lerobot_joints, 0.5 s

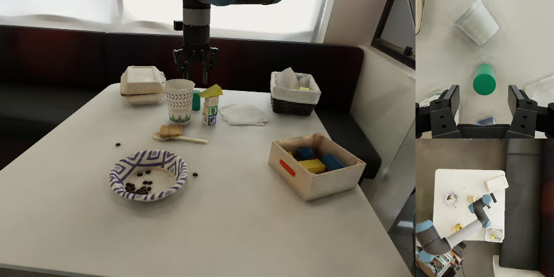R joints -211 -55 84 -119 -90 5, 660 -235 103, 0 0 -100, -59 -81 0, 50. Camera 226 386 355, 45 -72 -52, -84 -54 3
{"j1.pos": -210.7, "j2.pos": -55.3, "j3.pos": 83.9, "j4.pos": -118.8, "j5.pos": -90.0, "j6.pos": 5.3, "grip.pos": 59}

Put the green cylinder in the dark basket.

{"j1.pos": -210.8, "j2.pos": -54.0, "j3.pos": 85.2, "j4.pos": -121.4, "j5.pos": -90.0, "j6.pos": 5.2, "grip.pos": 59}
